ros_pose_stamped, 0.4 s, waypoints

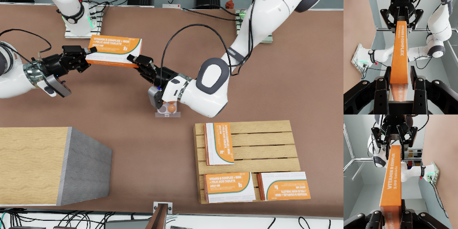R 438 -249 406, -43 90 -1, -1 -1 -100, 25. L 471 -111 408, -51 -86 -2, -1 -2 100, 37. Camera 876 35 1040, -32 0 -95, -2 100 0
right_pose: {position: {x: 0.4377, y: -0.2491, z: 0.4064}, orientation: {x: -0.694, y: -0.153, z: 0.160, w: 0.685}}
right_gripper: {position: 0.0247}
left_pose: {position: {x: 0.4711, y: -0.1114, z: 0.4083}, orientation: {x: 0.690, y: -0.187, z: -0.185, w: 0.674}}
left_gripper: {position: 0.0375}

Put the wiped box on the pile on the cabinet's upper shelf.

right_pose: {position: {x: 0.4386, y: -0.2520, z: 0.4089}, orientation: {x: -0.694, y: -0.144, z: 0.156, w: 0.688}}
right_gripper: {position: 0.0000}
left_pose: {position: {x: 0.5058, y: -0.0250, z: 0.4088}, orientation: {x: 0.698, y: -0.157, z: -0.157, w: 0.681}}
left_gripper: {position: 0.0752}
